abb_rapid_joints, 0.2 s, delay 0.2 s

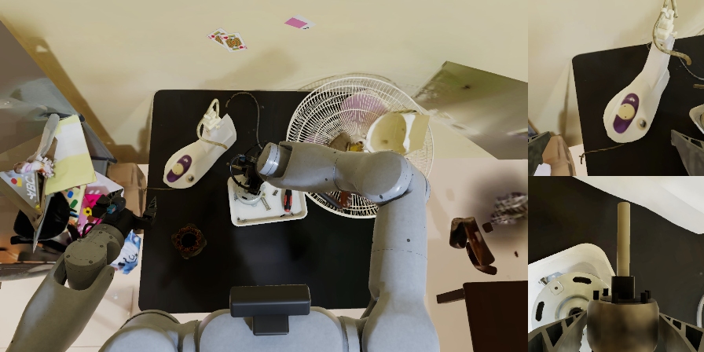R joints -4 -78 -43 -75 87 25 -1, 469 29 91, 27 29 -92, 92 -35 16, 44. L joints 163 -29 -131 -132 -63 18 7, 351 308 253, 78 -19 -60, -26 -97 -2, 83. Camera 21 17 1334, 33 -2 -94, -3 -100 1
T_ROB_R: MoveAbsJ [-4.0,-78.3,-42.9,-75.1,87.2,25.1,-0.5], vmax, fine, tool0;
T_ROB_R: g_MoveTo 44.3;
T_ROB_L: MoveAbsJ [162.9,-28.6,-131.1,-131.9,-63.1,18.2,6.7], vmax, fine, tool0;
T_ROB_L: g_MoveTo 82.6;

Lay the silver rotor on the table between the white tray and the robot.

T_ROB_R: MoveAbsJ [-1.9,-74.7,-43.3,-85.5,87.7,26.8,-3.6], vmax, fine, tool0;
T_ROB_R: g_MoveTo 0.0;
